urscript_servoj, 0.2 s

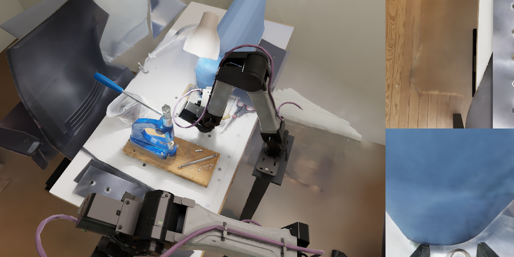R joints 4 114 33 15 61 63, 296 -358 15, 25 -86 -44, -96 -28 0, 27. L joints 13 73 91 -79 5 10, 270 278 323, 49 2 -87, 3 -100 0, 90. Camera 53 369 977, 22 -51 -83, -92 -39 0
servoj([0.0683, 1.9920, 0.5742, 0.2642, 1.0667, 1.1026]) # right
rq_move(178) # right
servoj([0.2283, 1.2740, 1.5855, -1.3817, 0.0934, 0.1770]) # left
rq_move(0) # left

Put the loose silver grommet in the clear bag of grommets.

servoj([0.0660, 2.0059, 0.5648, 0.2792, 1.0488, 1.0943]) # right
rq_move(177) # right
